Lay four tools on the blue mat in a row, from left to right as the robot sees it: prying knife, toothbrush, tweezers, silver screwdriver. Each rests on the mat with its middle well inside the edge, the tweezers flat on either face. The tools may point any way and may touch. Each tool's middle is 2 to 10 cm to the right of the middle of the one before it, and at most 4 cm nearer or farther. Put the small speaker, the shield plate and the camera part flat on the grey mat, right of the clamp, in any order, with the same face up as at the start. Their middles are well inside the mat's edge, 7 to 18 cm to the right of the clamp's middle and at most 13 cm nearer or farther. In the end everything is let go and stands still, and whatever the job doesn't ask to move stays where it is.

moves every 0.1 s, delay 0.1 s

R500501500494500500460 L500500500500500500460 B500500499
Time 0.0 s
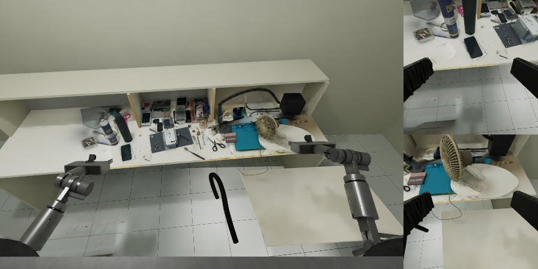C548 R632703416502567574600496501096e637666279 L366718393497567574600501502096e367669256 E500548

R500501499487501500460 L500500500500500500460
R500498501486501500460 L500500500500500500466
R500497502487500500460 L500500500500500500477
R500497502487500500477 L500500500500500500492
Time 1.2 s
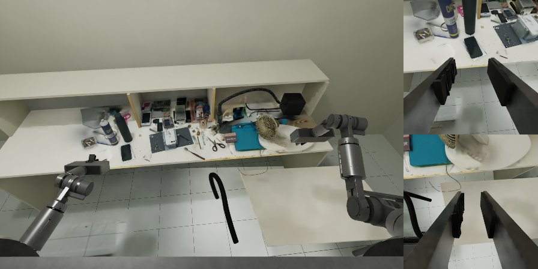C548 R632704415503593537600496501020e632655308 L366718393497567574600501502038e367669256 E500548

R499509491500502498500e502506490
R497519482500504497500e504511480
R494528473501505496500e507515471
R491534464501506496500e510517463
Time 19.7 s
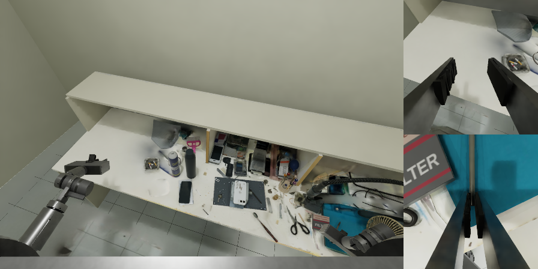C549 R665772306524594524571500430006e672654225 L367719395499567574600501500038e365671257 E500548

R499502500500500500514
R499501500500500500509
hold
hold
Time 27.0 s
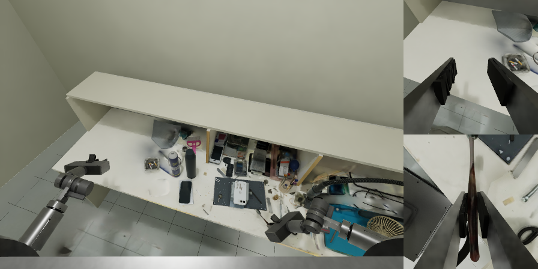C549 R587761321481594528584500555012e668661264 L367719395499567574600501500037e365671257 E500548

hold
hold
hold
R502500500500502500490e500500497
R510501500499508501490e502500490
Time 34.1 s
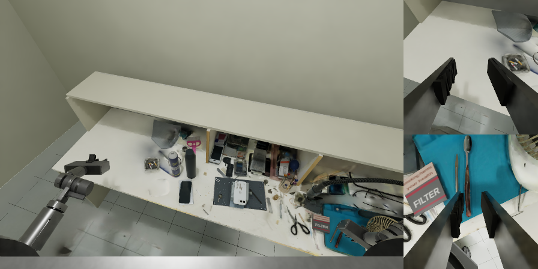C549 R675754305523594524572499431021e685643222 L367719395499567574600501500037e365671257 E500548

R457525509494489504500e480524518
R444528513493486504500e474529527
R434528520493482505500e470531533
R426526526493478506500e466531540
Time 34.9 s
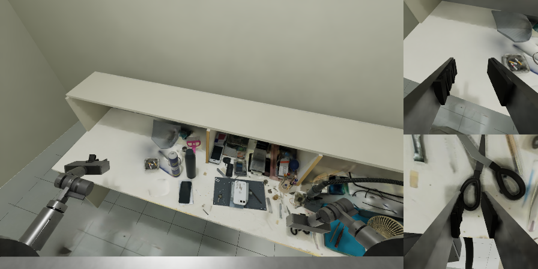C549 R621773323500599510599501484021e660664252 L367719395499567574600501500037e365671257 E500548

R432493550499471502500e461507560
R441487550501472501500e464501557
R451484548501475500500e468496552
R461483543501479499500e472493546
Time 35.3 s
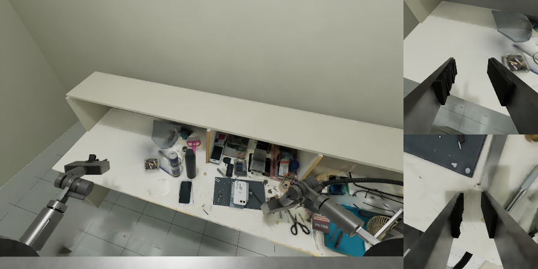C549 R594770343495600507596503528021e645667277 L367719395499567574600501500037e365671257 E500548

R471483537502483498500e478491538
R481486529502487498500e484492528
R489491518501492499500e491495516
R496496507e497498506
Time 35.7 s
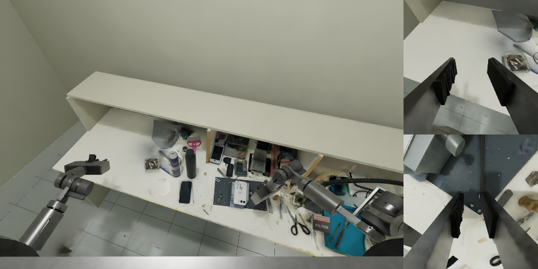C549 R583764357496600507587500550021e636664292 L367719395499567574600501500037e365671257 E500548

hold
hold
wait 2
R502507501e498500500
R508523504e494500502
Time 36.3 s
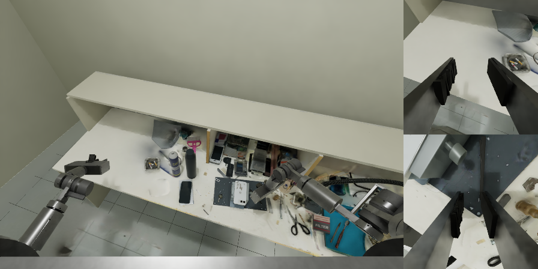C549 R583764358496600507586500551021e635663294 L367719395499567574600501500037e365671257 E500548

R513533505e491500504
R512526504e492500503
R505510501e497500501
hold
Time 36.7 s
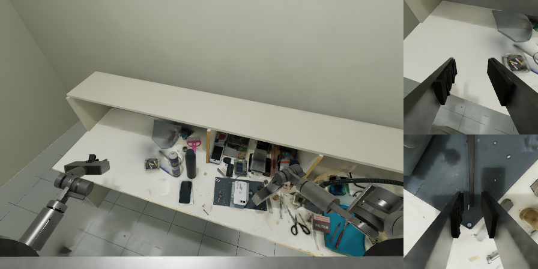C549 R587775360496600507586500551021e632663295 L367719395499567574600501500037e365671257 E500548

hold
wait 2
R499504500e498500500
R499511500e493500501
R500511500e492500501
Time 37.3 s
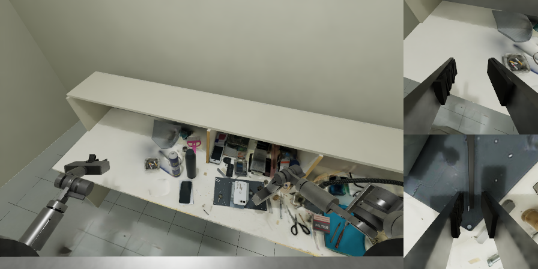C549 R587777360496600507586500551021e631663295 L367719395499567574600501500037e365671257 E500548

R500505500e497500500
hold
hold
hold
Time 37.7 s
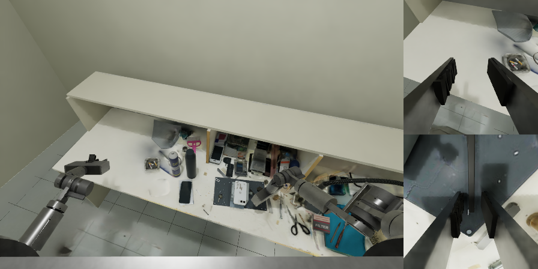C549 R587778360496600507586500551021e629663295 L367719395499567574600501500037e365671257 E500548

hold
R500500500500501500485
R500500500500501500485
R500500499
R500500499
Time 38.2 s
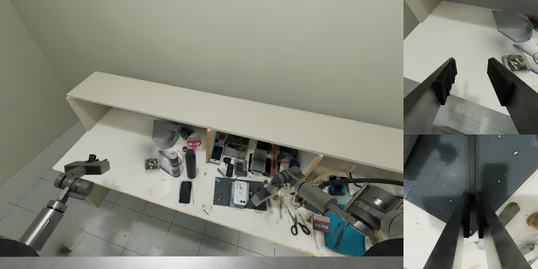C549 R587778360496600507586500550007e629663295 L367719395499567574600501500037e365671257 E500548

R500501500
hold
R500497500500500500505
R500495500
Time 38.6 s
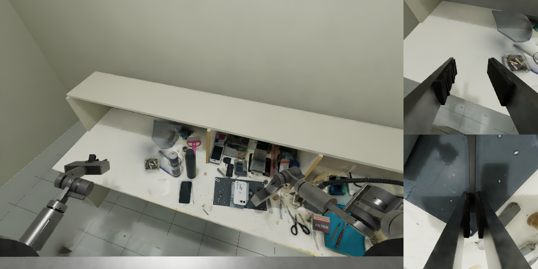C549 R587778360496600507586500550007e629663295 L367719395499567574600501500037e365671257 E500548

R500491500
R500488499
R501487500
R501491500
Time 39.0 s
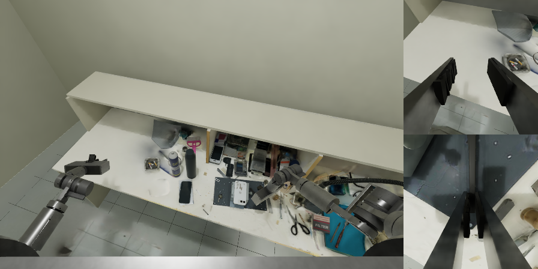C549 R587774360496600507586500550007e632663295 L367719395499567574600501500037e365671257 E500548

R500491500
R500488500
R501487500
R501492500
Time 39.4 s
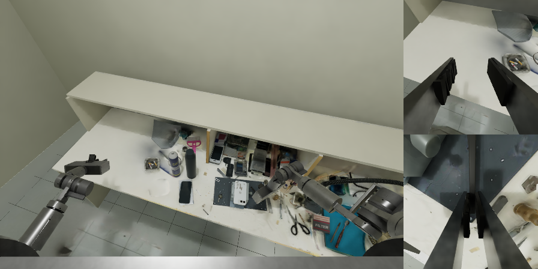C549 R587769360496600507586500550007e635663294 L367719395499567574600501500037e365671257 E500548

R500491500
R500487500
R500487500
R500492500
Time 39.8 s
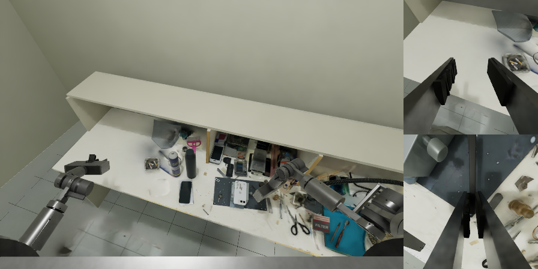C549 R587764360496600507586500550007e637663294 L367719395499567574600501500037e365671257 E500548

R501491500
R501488500
R500487500
R500491500
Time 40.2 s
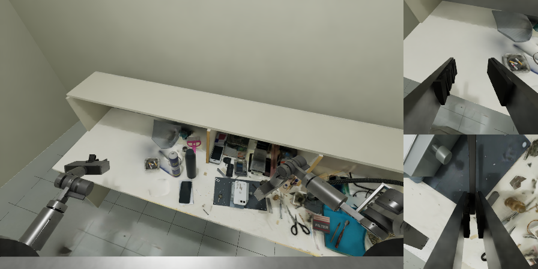C549 R587760360496600507586500550007e639662294 L367719395499567574600501500037e365671257 E500548

R500497500
hold
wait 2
R500501498e502501497
R499502491499503502500e503503491
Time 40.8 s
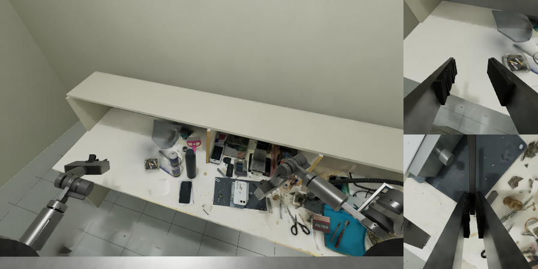C549 R587758360496600507586500550007e640663293 L367719395499567574600501500037e365671257 E500548

R499504483498507504500e504507482
R501507475497510506500e505509473
R503508469496512507500e507510466
R509508465496515506500e509509460
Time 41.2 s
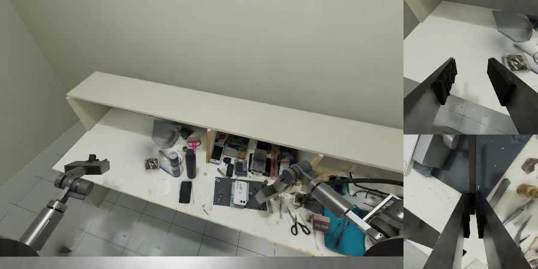C549 R586760353490599505591506542007e641665287 L367719395499567574600501500037e365671257 E500548

R516508463495518506500e511508455
R525508461495520506500e512506451
R536507461495523504500e514503446
R547506461495524502500e516499446
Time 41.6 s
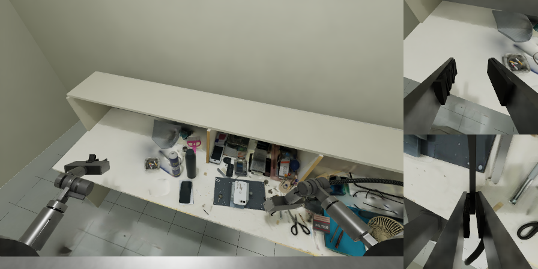C549 R595763336481598503598518511007e646668265 L367719395499567574600501500037e365671257 E500548

R556504461496525501500e517495445
R567502461497525498500e518491445
R576499460497525496500e519487447
R580496461497524495500e518484451
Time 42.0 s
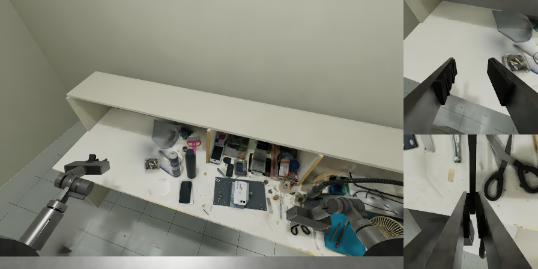C549 R621764320483598505594517472007e653665241 L367719395499567574600501500037e365671257 E500548

R584492461498522493500e518482454
R581488463499520492500e517480459
R576486466499517492500e516480465
R567485470500514492500e514481470
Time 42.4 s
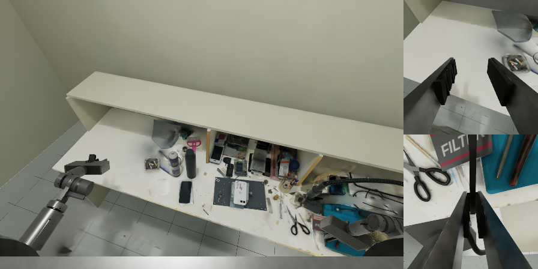C549 R657759304495600506581507442007e660658223 L367719395499567574600501500037e365671257 E500548

R557485475500512493500e511483476
R542488480500508495500e508488483
R523493489500504497500e504493490
R507497496e501498497
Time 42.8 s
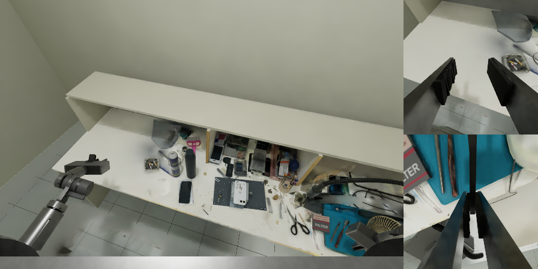C549 R678754294505600506572501431007e665652214 L367719395499567574600501500037e365671257 E500548

hold
hold
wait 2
R502505503
R503510507
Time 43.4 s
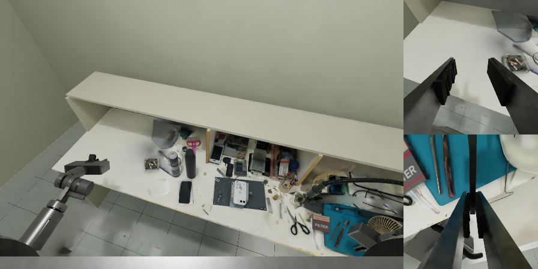C549 R679754294506600506572500430007e665651213 L367719395499567574600501500037e365671257 E500548

R502506506
R502506505
R502510506
R501508505
